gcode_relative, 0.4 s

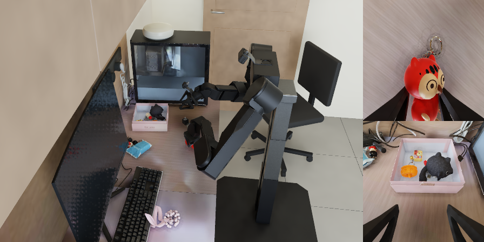R 405 -185 126, 81 11 -57, 14 -99 0, 70. L 318 42 29, 19 -24 -95, -74 -67 2, 39. Camera 169 1561 1217, 11 -82 -56, -99 -13 0

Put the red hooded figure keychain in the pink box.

T1 G91 G1 X0.0 Y0.0 Z0.0 A0.0 B0.0 C0.0 S70.9
T2 G91 G1 X10.6 Y-3.1 Z23.5 A-0.2 B-0.5 C0.2 S0.0
